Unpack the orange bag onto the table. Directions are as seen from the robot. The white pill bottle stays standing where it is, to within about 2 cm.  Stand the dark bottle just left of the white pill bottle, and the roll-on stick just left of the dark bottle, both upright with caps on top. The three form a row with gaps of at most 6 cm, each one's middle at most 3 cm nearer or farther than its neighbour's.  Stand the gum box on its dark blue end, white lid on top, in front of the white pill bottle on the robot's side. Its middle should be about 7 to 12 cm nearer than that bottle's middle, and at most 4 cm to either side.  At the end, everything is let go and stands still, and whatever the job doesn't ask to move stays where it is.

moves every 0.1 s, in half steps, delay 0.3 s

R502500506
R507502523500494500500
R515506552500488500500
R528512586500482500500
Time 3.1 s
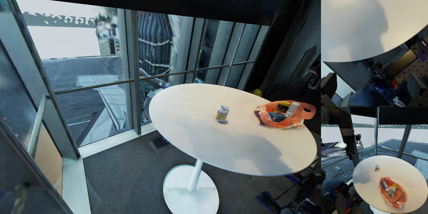C531 R619536329498600499598502482085

R544520618500474500500
R561530649502468499500
R579542675502462499500
R599554692501456498500
R619568702501452498500
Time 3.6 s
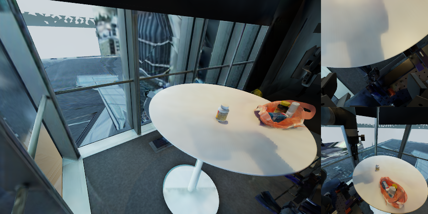C531 R623537340498600500600502491085

R639580707499450498500
R612566658499462498500
R625574653500460500500
R633584646500460500500
R650596645500458500500
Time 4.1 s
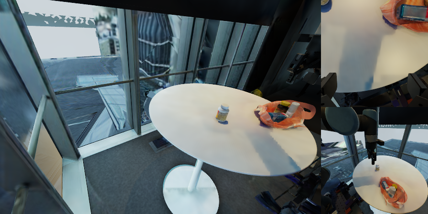C531 R639546369499600500599501514085

R659604640499458498500
R657604626499460498500
R645598607499464498500
R623584584500470500500
R593566558500478500500
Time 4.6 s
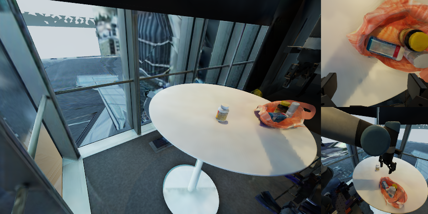C531 R659558391500600500594500535085

R561544536500486500500
R535528519498492501500
R519516509
R509510503
R504506501
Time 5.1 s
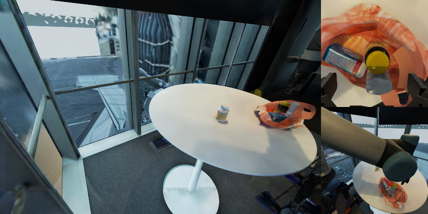C531 R674568401500600501589500546085

R502504499
R502504499
hold
hold
hold
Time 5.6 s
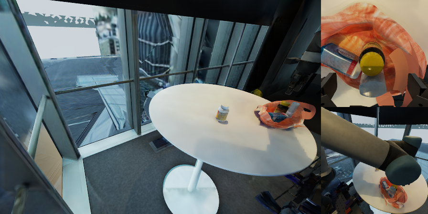C531 R675569402500600500588500547085

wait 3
R500534500
R498596499
R496628495
R496614495
R496582495
R496548495
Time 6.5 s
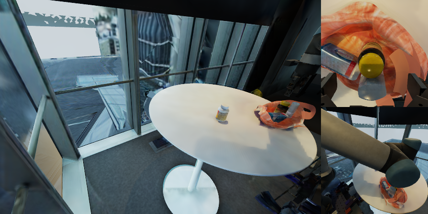C531 R676575402500600500588500547085

R497526497
R497514497
R497506497
hold
hold
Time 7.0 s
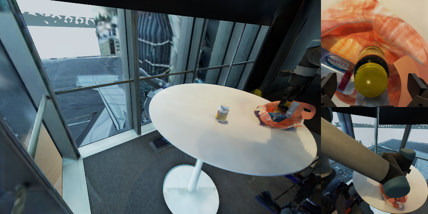C531 R676586402500600500588500547085

hold
R500496500
R500496500
R501496502
R501496502
R501496502
R501496502
R501496502
R501498502502500499460
R501500502502500499460
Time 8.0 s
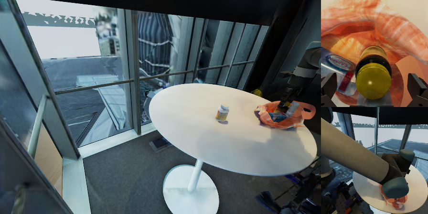C531 R675586401500600499588501547085

R501502502502500499460
hold
R499504498500500500460
R499504498500500500460
R499504498498500501460
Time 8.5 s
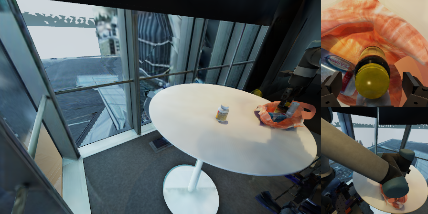C531 R675586402500600500588500547058

R499504498498500501460
R499500498498500501463
R501464502498500501463
R502384506498500501463
R501304504
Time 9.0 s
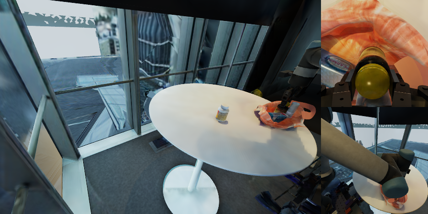C531 R675586402500600500588500547038

R499282498
R499320496
R498378494
R499430496
R499464498
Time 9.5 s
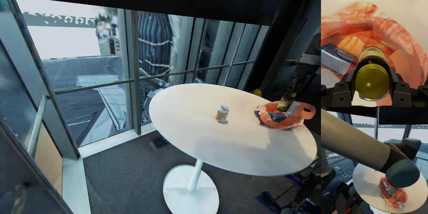C531 R675565402500600500588500547038

R500482500
R500490500
R500494500
hold
hold
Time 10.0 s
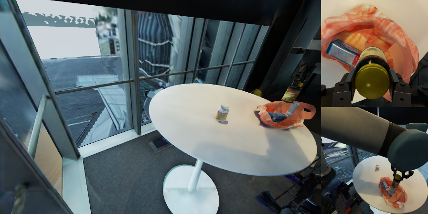C531 R675557401500600500588500547038

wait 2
R485502505500494500490
R441504513500474500490
R375506523500446500490
R297510527500414500490
R222512521500382500490
